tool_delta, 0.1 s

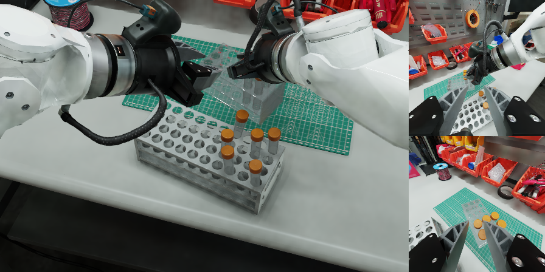R 81 610 612, -29 67 68, 91 -2 41, 27. L 1 499 491, 67 53 52, 61 0 -79, 31. Camera 765, 0 80 60, 100 0 0

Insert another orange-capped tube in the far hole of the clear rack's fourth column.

R484489453506509497499 L500500500500500500501
